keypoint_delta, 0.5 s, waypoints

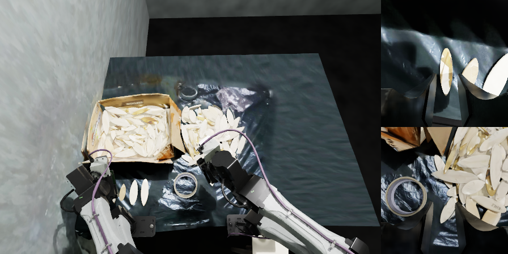R 45 779 241, -50 61 62, 78 0 63, 32. L -321 890 174, -9 88 46, 98 -1 21, 30. Camera 918, -1 89 45, 100 1 0

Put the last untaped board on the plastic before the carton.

R500500500496499497503499503 L500435505503500501495500499
